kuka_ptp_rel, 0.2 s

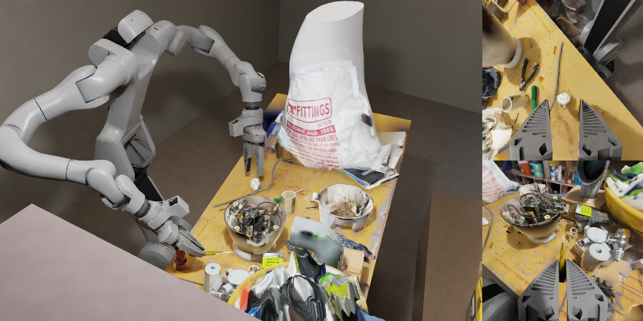R joints -139 -50 44 -139 46 -40 15, 339 -317 102, 57 30 -77, 48 -88 1, 15. L joints 85 73 8 -133 19 4 -66, 343 188 71, 15 -31 -94, -77 56 -31, 76. Camera 888 -1465 1308, -28 78 -56, 94 34 0

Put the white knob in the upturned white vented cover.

R: PTP_REL {A1 1.53, A2 -0.85, A3 1.01, A4 0.15, A5 2.49, A6 -1.89, A7 -0.27}
R: GRIP(0.0)
L: PTP_REL {A1 -1.15, A2 -0.75, A3 1.74, A4 0.90, A5 0.46, A6 -0.12, A7 0.26}
L: GRIP(76.3)
